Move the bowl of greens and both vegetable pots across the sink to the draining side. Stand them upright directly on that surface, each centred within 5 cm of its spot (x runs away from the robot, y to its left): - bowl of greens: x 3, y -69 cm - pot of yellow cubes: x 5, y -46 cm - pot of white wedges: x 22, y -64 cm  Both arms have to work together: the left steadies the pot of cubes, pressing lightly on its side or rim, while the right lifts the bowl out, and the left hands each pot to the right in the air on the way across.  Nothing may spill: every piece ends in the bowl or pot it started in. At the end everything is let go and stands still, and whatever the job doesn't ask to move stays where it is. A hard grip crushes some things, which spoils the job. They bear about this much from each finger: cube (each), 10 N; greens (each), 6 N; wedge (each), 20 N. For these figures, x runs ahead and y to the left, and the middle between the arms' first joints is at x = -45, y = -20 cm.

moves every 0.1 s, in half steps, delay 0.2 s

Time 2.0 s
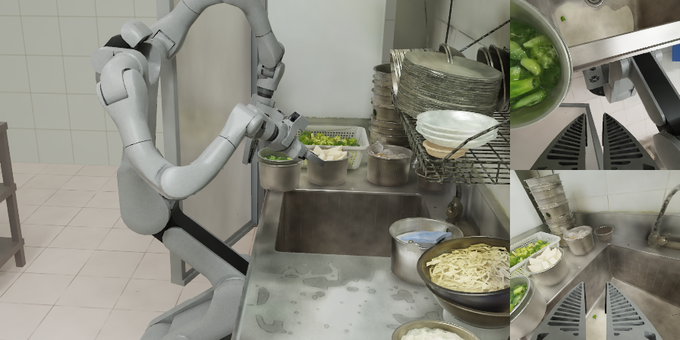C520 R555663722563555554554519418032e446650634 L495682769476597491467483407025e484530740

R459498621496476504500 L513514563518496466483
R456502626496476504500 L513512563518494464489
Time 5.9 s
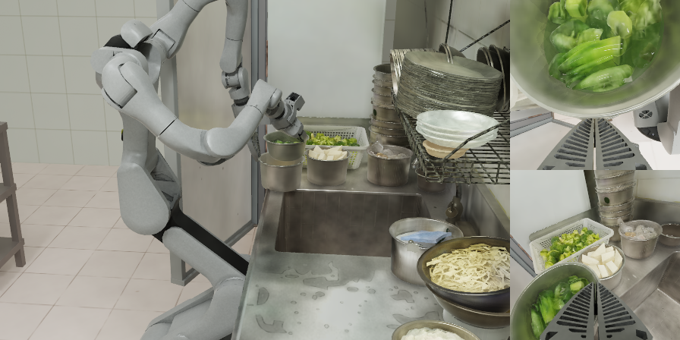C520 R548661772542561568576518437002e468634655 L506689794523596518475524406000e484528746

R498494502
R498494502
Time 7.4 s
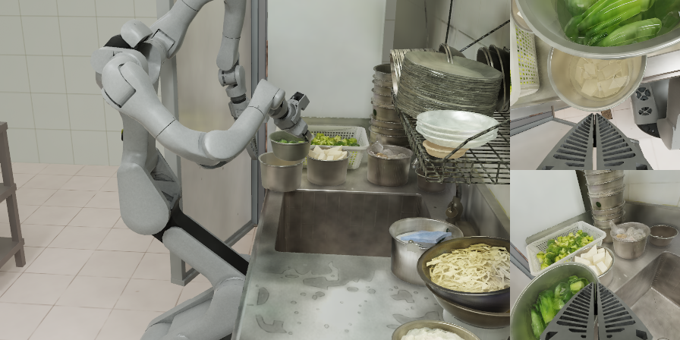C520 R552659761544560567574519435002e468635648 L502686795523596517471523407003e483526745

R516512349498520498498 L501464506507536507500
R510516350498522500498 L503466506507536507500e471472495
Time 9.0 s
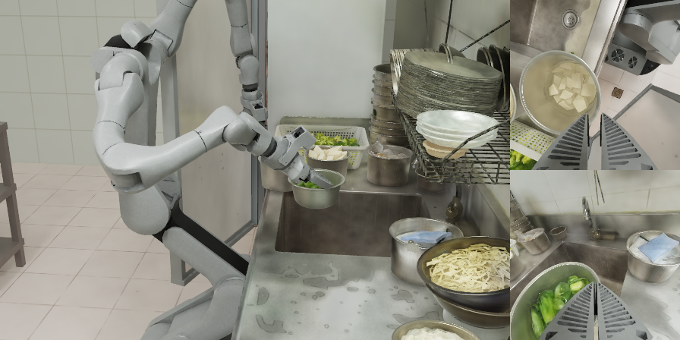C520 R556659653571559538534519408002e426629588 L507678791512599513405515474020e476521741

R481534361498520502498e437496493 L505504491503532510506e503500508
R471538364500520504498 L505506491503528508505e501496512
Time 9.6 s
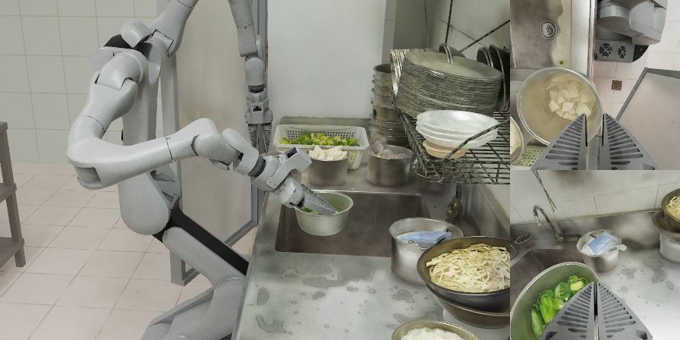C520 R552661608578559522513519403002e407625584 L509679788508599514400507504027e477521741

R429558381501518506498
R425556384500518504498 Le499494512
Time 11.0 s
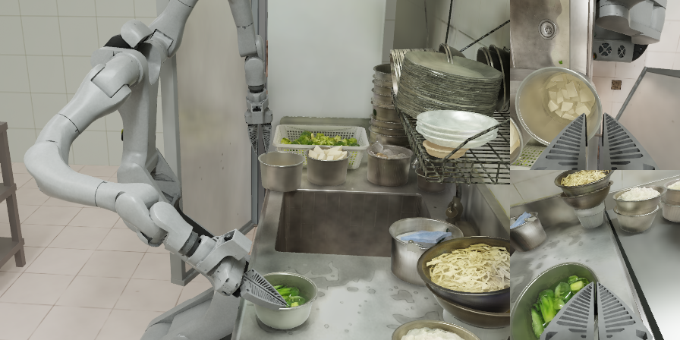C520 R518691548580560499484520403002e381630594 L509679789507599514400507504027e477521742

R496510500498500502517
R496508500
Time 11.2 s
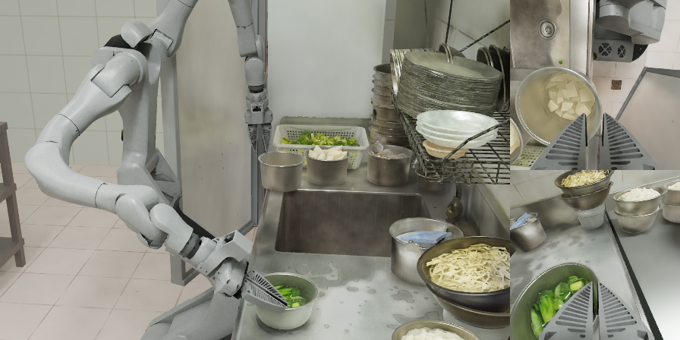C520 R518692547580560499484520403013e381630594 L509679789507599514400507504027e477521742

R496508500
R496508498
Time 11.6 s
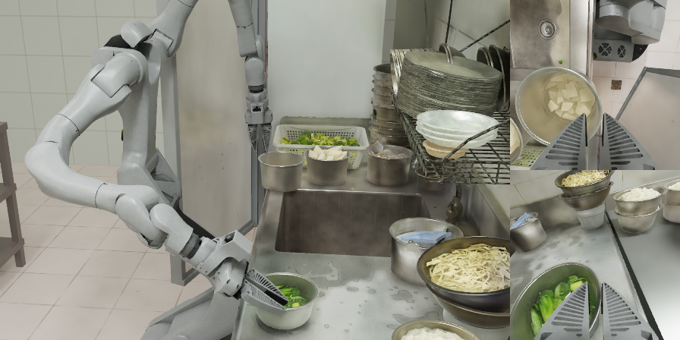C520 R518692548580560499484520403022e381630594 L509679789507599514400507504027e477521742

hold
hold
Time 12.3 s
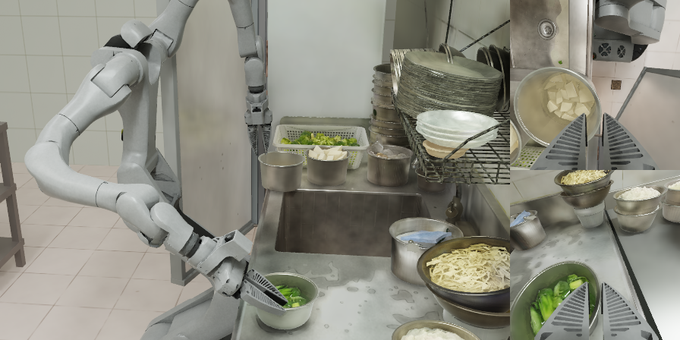C520 R518690547579561499484519403022e381630593 L509680789507599514400507504027e478522743

R528432553500494500500 L500542502
R546450586500492500500 L500536502
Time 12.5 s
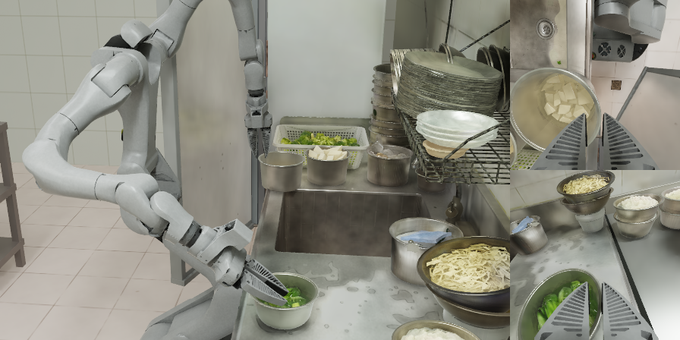C520 R519683548580561498484519403022e380628592 L509684789507599514400507505027e480524743

R562460606500490498500 L502522502500500500472
R567466615500488498500 L502510500500500500472
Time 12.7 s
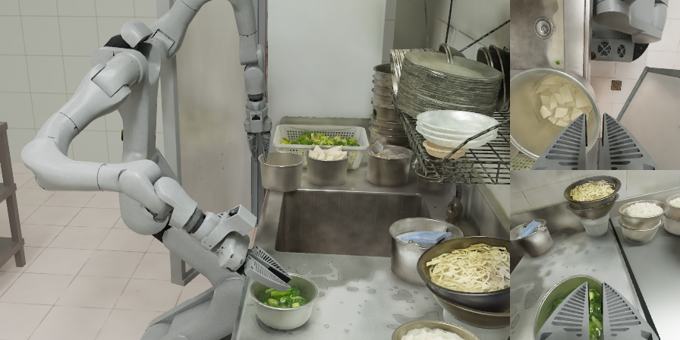C520 R521678553579561499485518403022e381627591 L508688789507599514400507505027e483527743

R569464615500488498500 L504502500500500498488
R571462613500490498500
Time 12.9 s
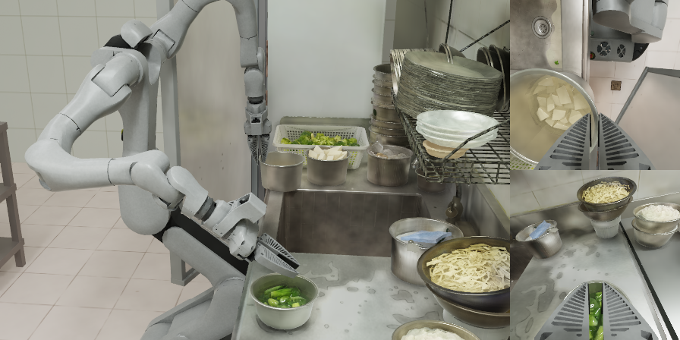C520 R527675564579561502488518402022e384628591 L508689789507599514400506505007e484528744

R573460613500490496505 L504484498e491492487
R573458611500490496505 L503464494500502500500e476478485
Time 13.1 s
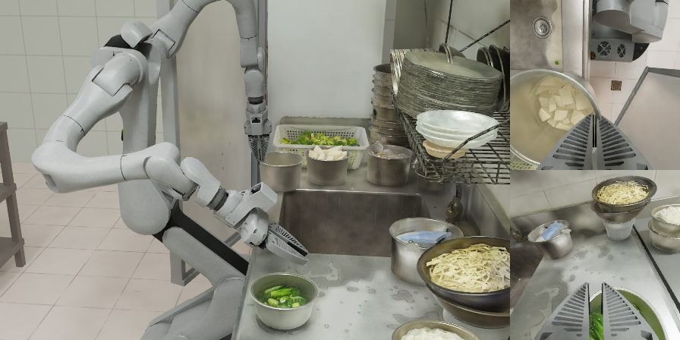C520 R533673575579562505492518402022e388629590 L508689789507599514400507505002e484528743

R571458611500490496506 L509456489500520498498
R572456609500490496500 L518460484500536496498
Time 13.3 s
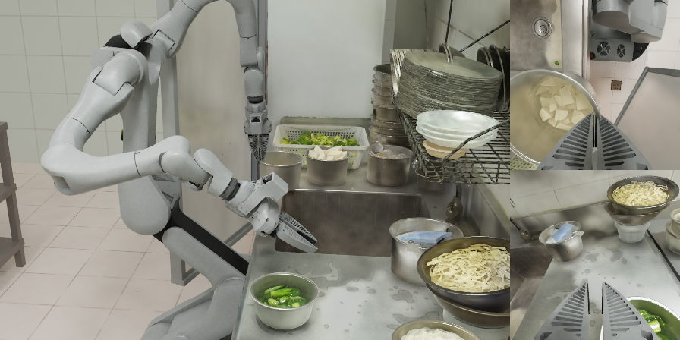C520 R540671587579562507495518402025e394630589 L508688788507599514400506505002e483527742

R570452609500488496500 L524470479498546498498
R570448609497488494500 L528476481498550498498
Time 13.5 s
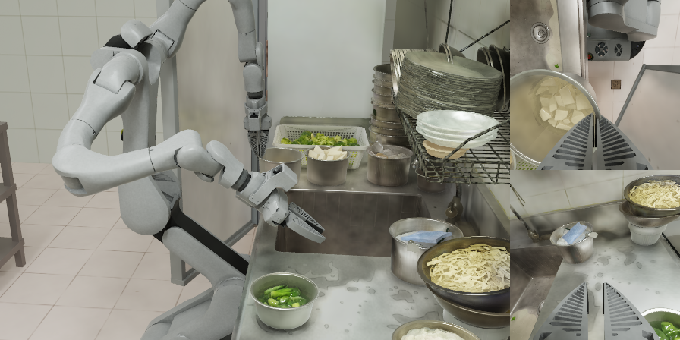C520 R546670598578562510498518402028e401630588 L508684787508599514401506515002e480524741

R567450611497488494500 L534480480500550496498
R563448614499486494500 L538480478500550496498
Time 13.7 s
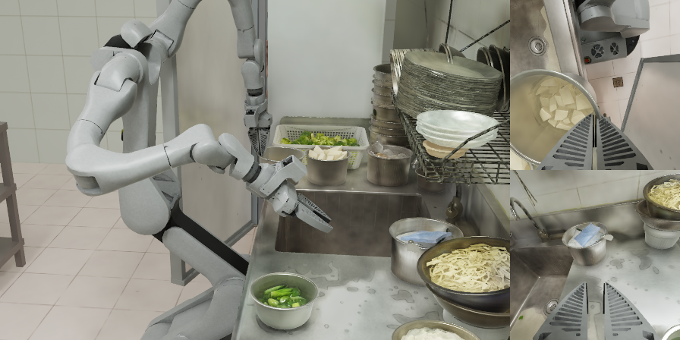C520 R551668610577562513502517402028e408630587 L509681785509599512405505532002e478523740

R559448616499484492500 L546482475498552498498e494488515
R556452621499484492500 L551484470498552498498e496490521
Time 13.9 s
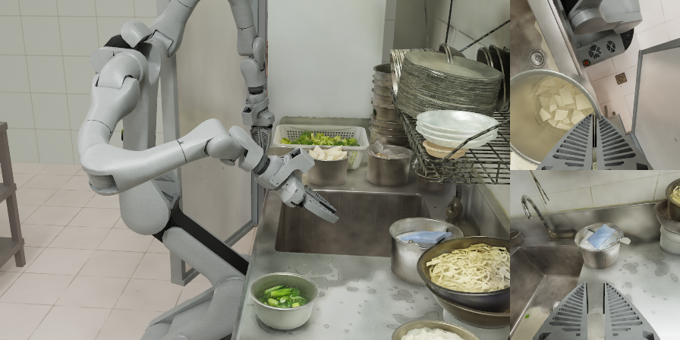C520 R556666621576563516507516402028e416629587 L512680784512599510413506549002e477522740

R546458626499482494500 L561486467498550496498
R542458628500482496500 L563486465498550498498
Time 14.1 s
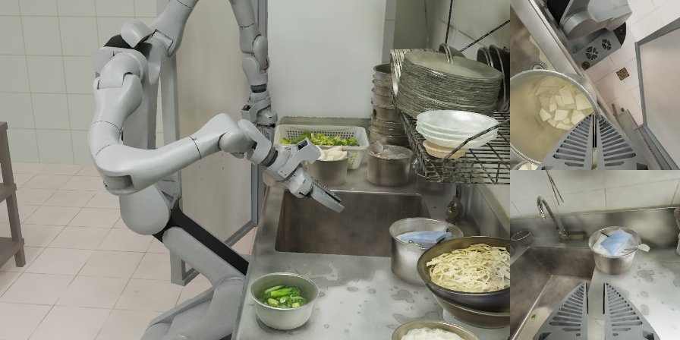C520 R561664633576562520513515402028e424630589 L515678781513599508424505565002e477521741

R536464627500480496500 L570488464498550498498
R531466631502478496500 L572492462498550500498
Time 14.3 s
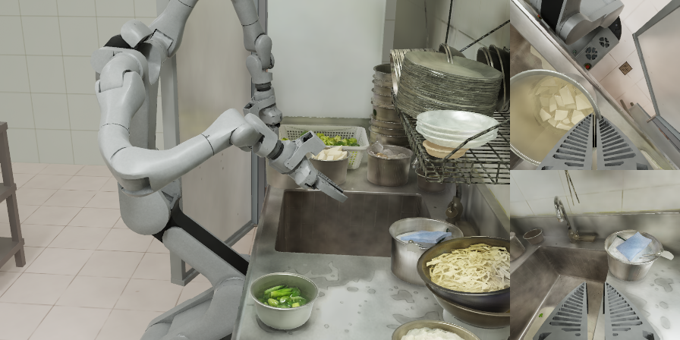C520 R565662646575562524519514403028e432632592 L521677779515599505437506578002e477521742

R524474630500478496500 L578494459498550500498
R522478630500478496500 L580496457498552500498
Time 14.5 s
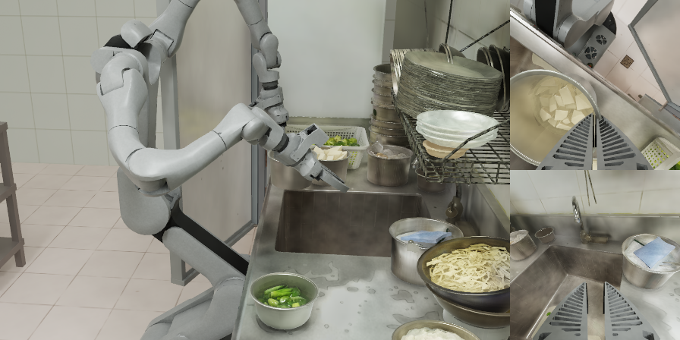C520 R567660659573562529526514405028e440634597 L528676775516599502453506588002e478522742

R520478631500476498500 L584496455496552500498
R517480635500476498500 L583498453496550500498e534548482
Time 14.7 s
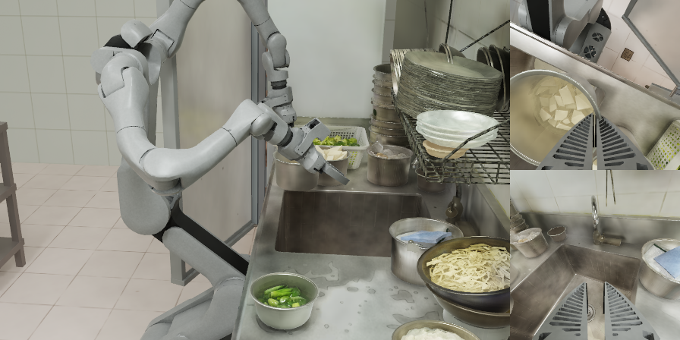C520 R569659672571561534533513407028e447635603 L536675771516599499470506595002e480525742

R517480633500478498500 L583498449498550500498e533556470
R515484635500478498500 L579500447500552500498
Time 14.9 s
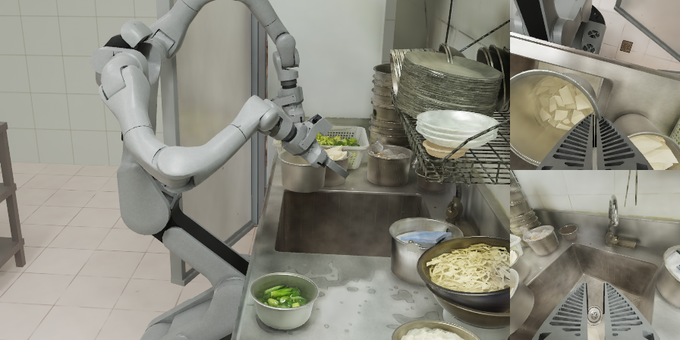C520 R571659684568562539541512410028e454635608 L544674767515599495489507599002e483528742

R515492619500482498500 L580500443500552500498
R512500607500486498500 L580498437500552502498
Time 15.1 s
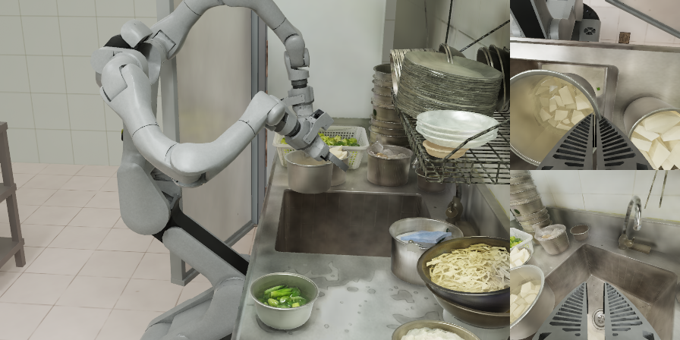C520 R572659697565562544548511413028e460634615 L552674762514599492507507600002e487533740

R509506582502492500500 L567500446500542502498e529574471
R507504564502494500500e519492526 L551502454498532502498e523570469
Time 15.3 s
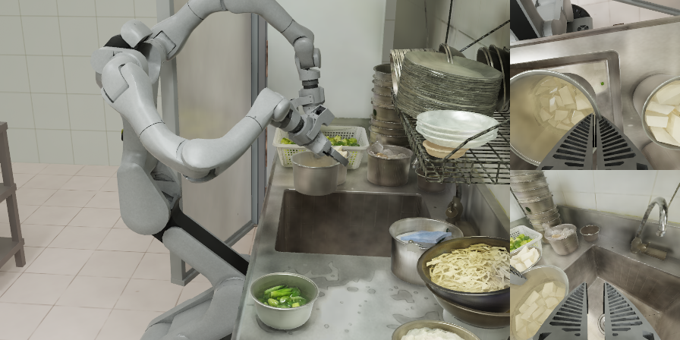C520 R573659708563562547552510415028e464633621 L561673756513599490526506596002e490539738

R506500534e511492509 L523506475500518502498
R507490511 L505506489
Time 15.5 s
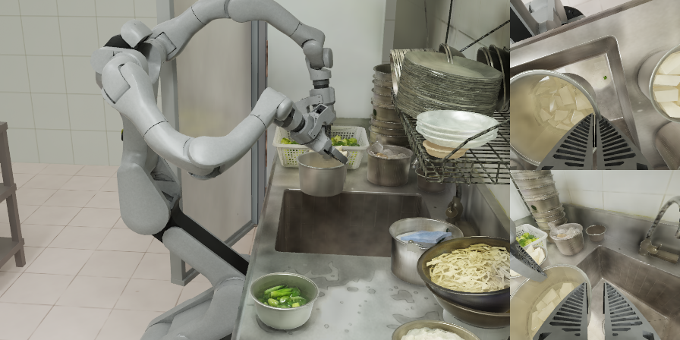C520 R573661715562562548555510417028e466633625 L567672751511599488539507592002e492545736

R502492504
R500496504
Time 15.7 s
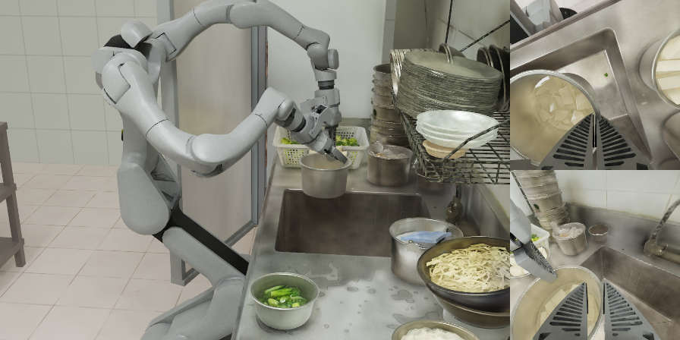C520 R574661718561562549555510417028e467632626 L569673749510599487544507589002e493549735

R500496504
R500496502
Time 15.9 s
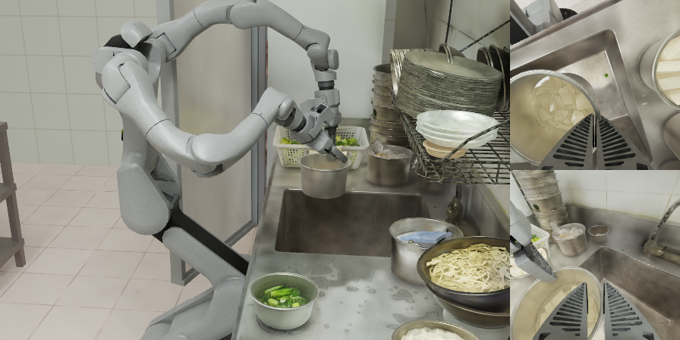C520 R574661718561562549555510417028e467632626 L569673749510599488544507589002e493549735

hold
hold
hold
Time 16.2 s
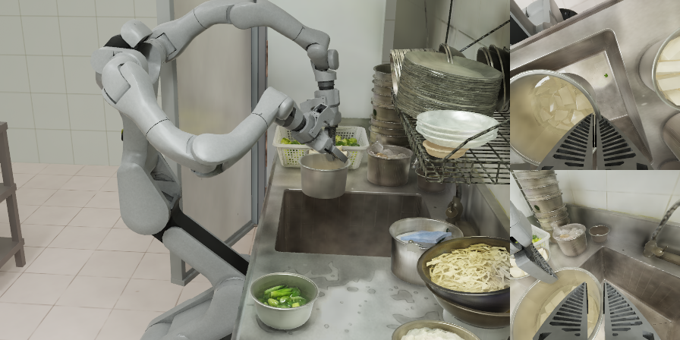C520 R574660718561562549556510417028e467632626 L569673749509599488544507590002e493549734

R502512500
R504524500
R502544498
R502552498
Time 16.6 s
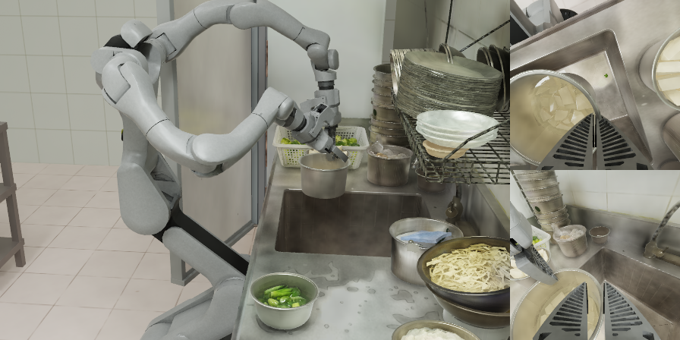C520 R575661719562561549556510418028e467632626 L569673749509599488544507590002e493549734

R500550498
R500542498
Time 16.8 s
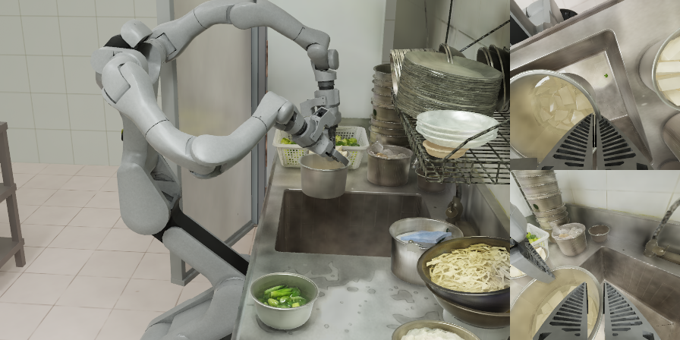C520 R575664719562561549556510418028e466633625 L569673749509599488544507590002e493549734

R498528498500502502471
R498516498500502502471
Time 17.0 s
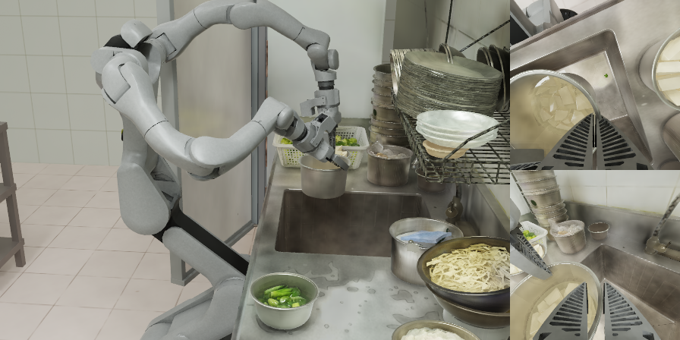C520 R576668719562561549556510418028e465634625 L569673749509599488544507590002e493549734

R498510498500500500488
R500508498
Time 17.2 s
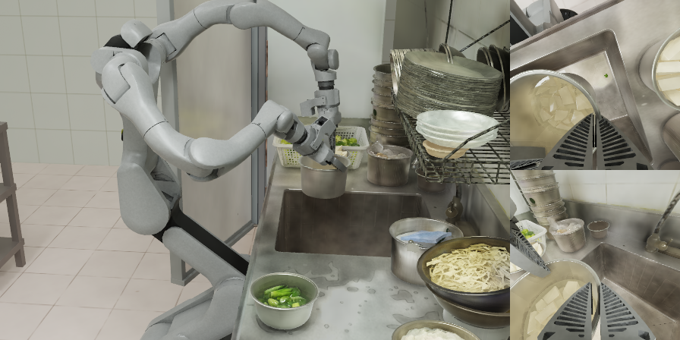C520 R575670719562561549555511417007e464635625 L569673749509599488544507590002e493549734

R500506498
R498506498
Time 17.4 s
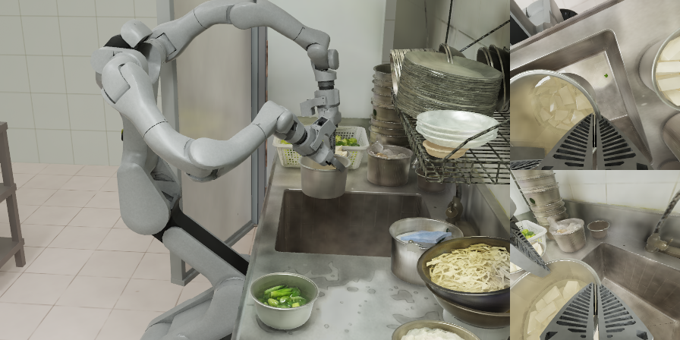C520 R575670719562561550555511418003e464635625 L569673749509599488544507590002e493549734

R498506498 L500500500500500500522
R500506498 L500498500500500500522
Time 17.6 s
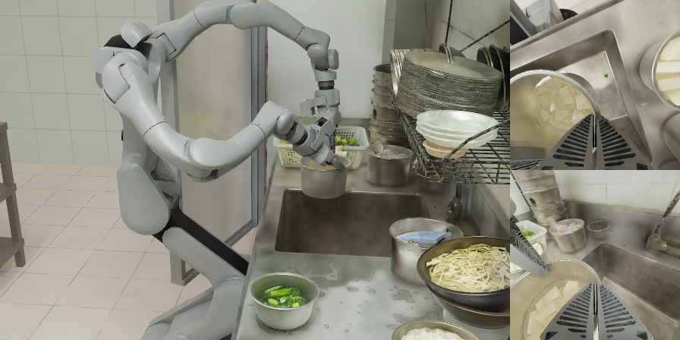C520 R576670719562561550556511418003e464635625 L569673749509599488544507590002e493549734

L502498500500500500518
R502496500 L500498500500500500505
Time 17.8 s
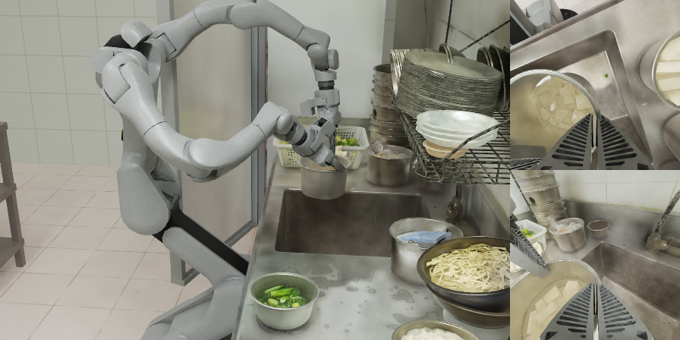C520 R575671718562561549555511417003e464635625 L569673749509599487544507590012e493549734

R500494502 L500480502
R500494502 L498460502
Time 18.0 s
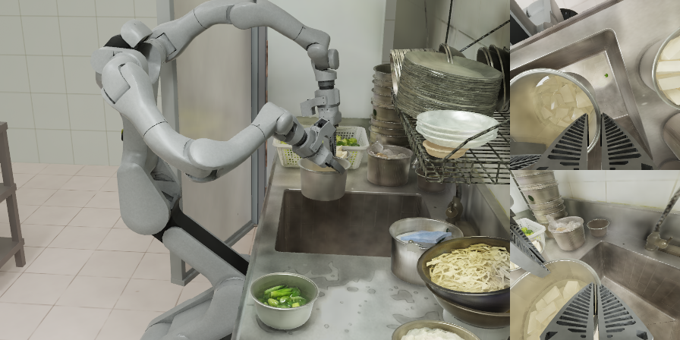C520 R575672718562562549555511417003e464635625 L569673749509599487544507590021e493549734

R496496482500498500497 L498436514502494498500
R492496461500496500497 L497422525502488498500
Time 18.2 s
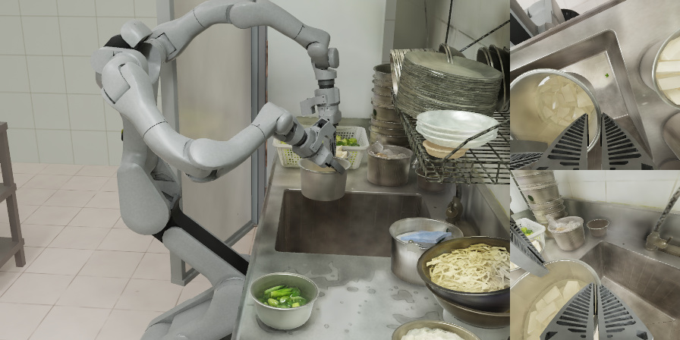C520 R575672718562562549555511417003e464635624 L569671749509599487544508590021e493548734

R485500423502492502497 L488450552502468496500
R476504396502488502497 L482486572500452496500
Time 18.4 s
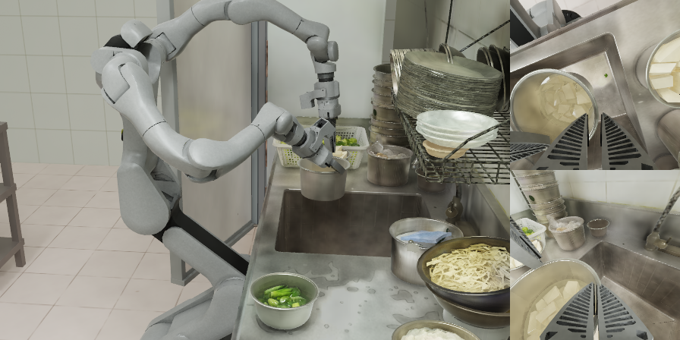C520 R575671716561562550556510418003e463635622 L568664751510599488542507591021e491545735

R478504370500488500497 L474508589502448498500
R477502364500488500497 L473512587502448496500
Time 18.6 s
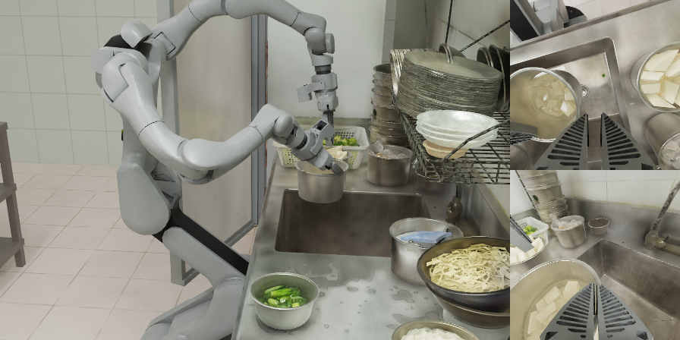C520 R573671712559561552559512420003e462634618 L568660754512599489534506594021e490541735

R477504362500488500497e440468416 L473512585500448496500
R477504362500490500497e440468426 L475510587500448496500
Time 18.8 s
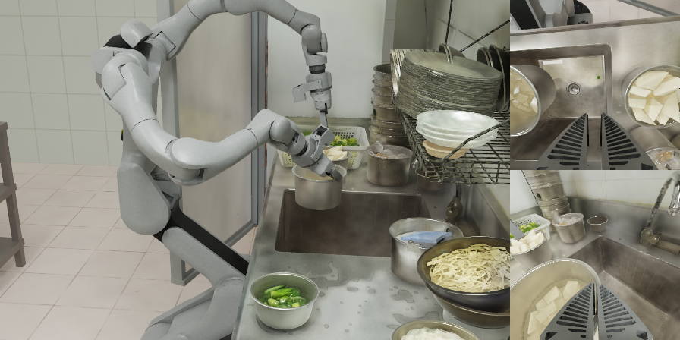C520 R569672697555561556564512424003e456630605 L565661765516598493511506599021e489538738

R469510367500490502497 L477512587502448496496
R469510365498490502497 L475514587502448496500
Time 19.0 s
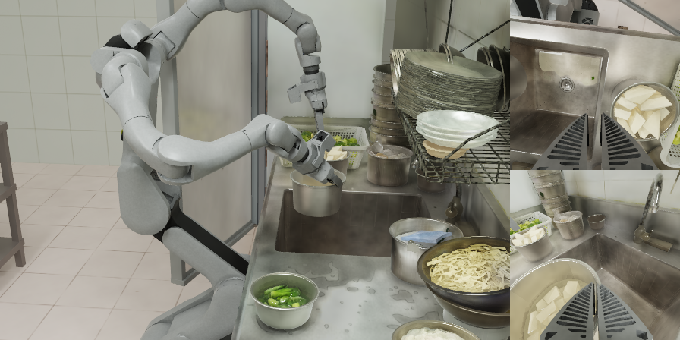C520 R567671684553561559567512427003e450627597 L563663773519598496492506600021e489537740

R473506362498490500497 L475514587502448496500e502488532
R471506364500490500497 L475514587502448496500e502490536
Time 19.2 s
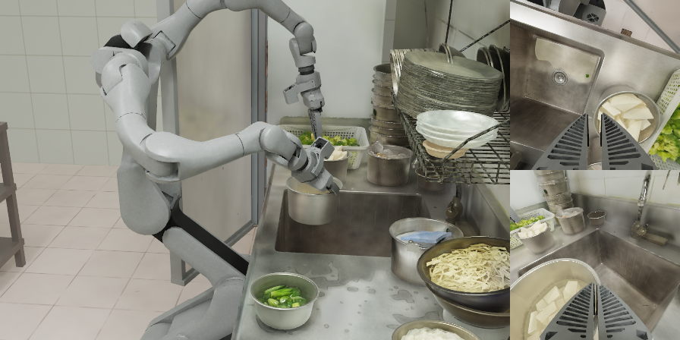C520 R564673672550561561570513430003e445623590 L561664782521598499474506596020e489536742

R467512365500490500497 L479518587500448496500
R465516365500490500497e464488482 L480524589502448496500
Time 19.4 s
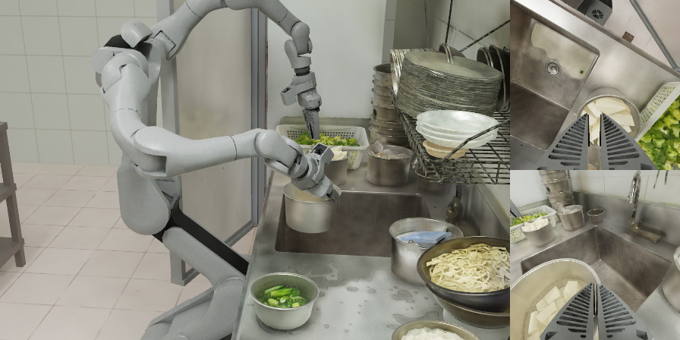C520 R561673659547561563573513433003e440619586 L558665791522598504456506590018e489536744

R465514367500492500497e473496491 L485540580502456498500
R464516373500492502497 L490550572502462500500
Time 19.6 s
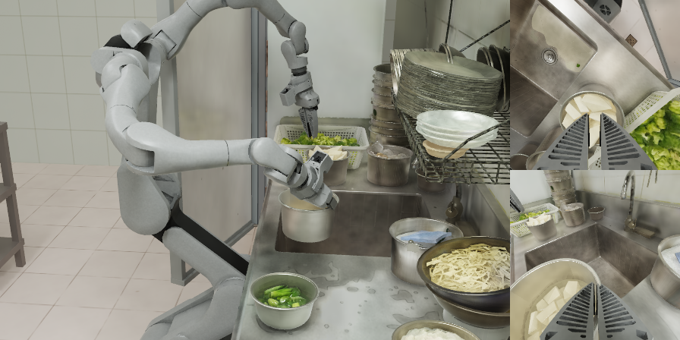C520 R558673646545561565576512436003e436616583 L557666799523597508440507580018e490536747

R468528391500494502497 L496552557502472500500
R478532406500496500497 L501548544502480500500
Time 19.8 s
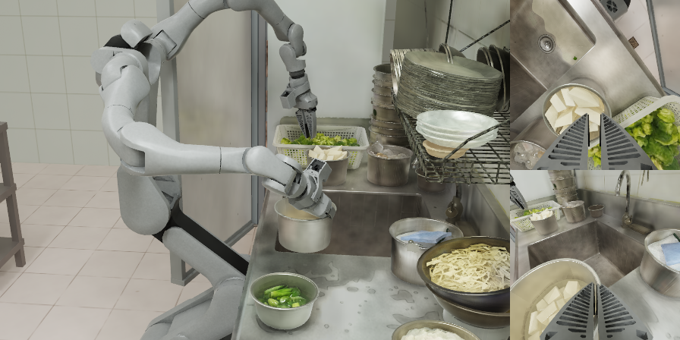C520 R554675633543561567578512439003e434616582 L556670806522597511429508570018e492538750

R483544439 L499528526500490500500
R490554461 L498512514
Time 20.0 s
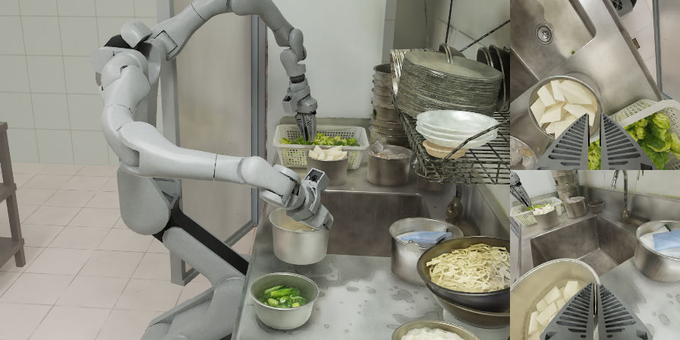C520 R551678622541562567579512440003e433616582 L556675811521597513423508563018e494541752

R494544485 L499502506
R495532494
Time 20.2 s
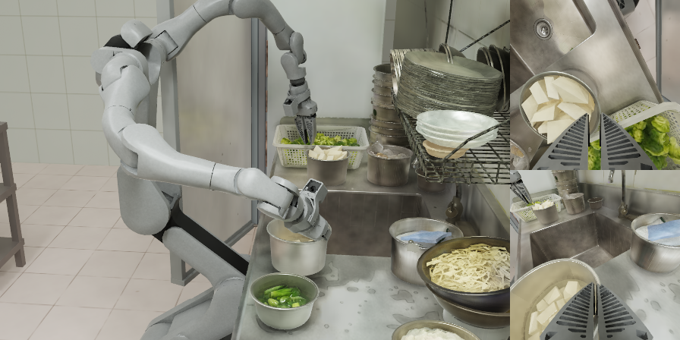C520 R550682616541562567580512441003e434618583 L556677813521597514421508561018e495543753

R496512502502500500521
R496508500502500502521
